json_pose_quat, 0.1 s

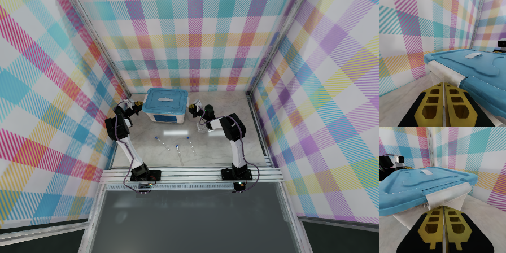R 479 7 150, 59 80 -5, 80 -59 -1, 0. L 511 374 163, 70 -71 4, -72 -70 2, 0. Camera -173 -3 963, 51 1 -86, -1 -100 -2
{"right": {"position": [0.479, 0.007, 0.150], "rotation": [0.315, -0.649, -0.322, -0.613], "gripper": 0.000}, "left": {"position": [0.511, 0.374, 0.163], "rotation": [0.286, 0.642, -0.263, 0.661], "gripper": 0.000}}

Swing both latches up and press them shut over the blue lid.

{"right": {"position": [0.475, 0.010, 0.159], "rotation": [0.317, -0.643, -0.326, -0.616]}, "left": {"position": [0.511, 0.376, 0.163], "rotation": [0.287, 0.644, -0.260, 0.659]}}
